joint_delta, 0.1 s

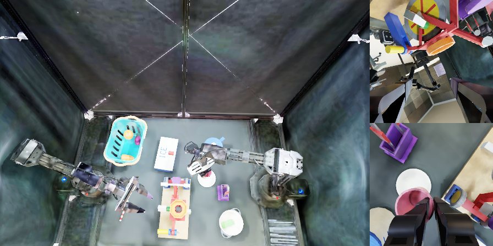R joints -13 7 5 13 83 42, 34 -100 154, -23 -5 -97, -53 84 8, 4. L joints -19 -40 56 3 8 -156, -116 150 244, -30 -86 -40, 77 -47 43, 54. Camera -229 5 1247, 44 -1 -90, 2 -100 2

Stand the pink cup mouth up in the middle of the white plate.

R491535539501473495496 L482500481481563532499
